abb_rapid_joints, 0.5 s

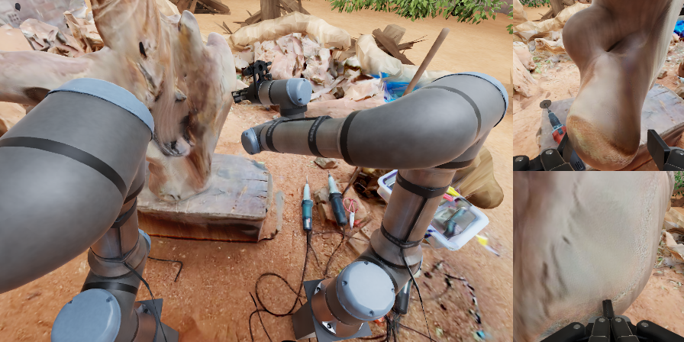R joints -62 -107 -108 10 100 -5, 679 -33 457, 70 58 -41, 63 -77 0, 0. L joints -4 -73 -113 -125 42 140, 351 500 462, 71 -50 -50, -57 -82 0, 79. Camera -100 6 891, 66 -13 -74, -12 -99 6
T_ROB_R: MoveAbsJ [-62.1,-106.9,-108.4,10.2,100.2,-5.1], vmax, fine, tool0;
T_ROB_R: g_MoveTo 0.0;
T_ROB_L: MoveAbsJ [-4.3,-73.4,-112.7,-125.1,41.7,139.6], vmax, fine, tool0;
T_ROB_L: g_MoveTo 79.2;

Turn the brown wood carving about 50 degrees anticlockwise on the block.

T_ROB_R: MoveAbsJ [-62.0,-106.7,-108.6,9.7,99.9,-5.0], vmax, fine, tool0;
T_ROB_L: MoveAbsJ [-5.0,-74.1,-112.4,-124.3,41.4,139.1], vmax, fine, tool0;
T_ROB_L: g_MoveTo 78.6;
